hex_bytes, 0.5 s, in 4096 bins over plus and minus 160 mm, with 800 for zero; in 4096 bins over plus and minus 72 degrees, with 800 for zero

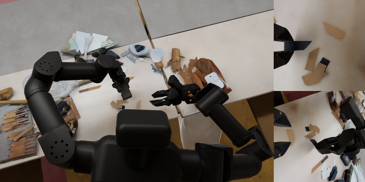R 108 1172 382, -75 66 8, 29 23 93, 35. L -53 1250 460, 11 99 -2, -91 9 -40, 22. Camera 1295, 2 94 34, 100 -2 0

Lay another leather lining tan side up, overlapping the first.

800800800800800800AD992E78C5CEA199C760CE3D
